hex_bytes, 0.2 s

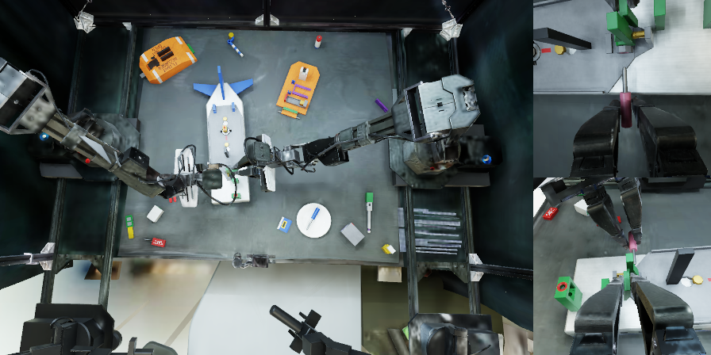R -84 876 179, -91 40 -11, -9 7 99, 5. L -176 908 179, 36 88 31, 8 30 -95, 10. Camera 963, 0 98 18, 100 0 0

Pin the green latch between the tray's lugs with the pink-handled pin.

8008018027FF801802FFF800800800800800800FFF
